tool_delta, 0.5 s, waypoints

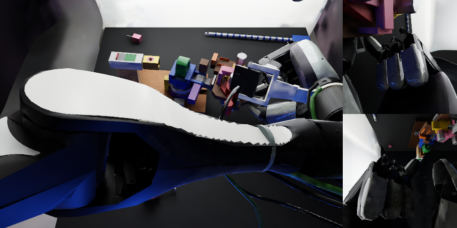R 172 262 407, -59 56 -58, 53 -27 -80, 21, tips 40 95 67, 43 49 71, 23 74 4, 38 72 -10, 49 71 -26. L 142 419 315, -26 96 13, 35 -3 94, 12, tips 35 -91 72, 34 -51 73, 17 -76 7, 31 -76 -4, 42 -80 -24. Camera 463, -2 83 56, 100 3 0

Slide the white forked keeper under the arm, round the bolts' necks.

R500500500500500500505t500499500i500500500m500500500 L500521500505501484488t500500500i500500500
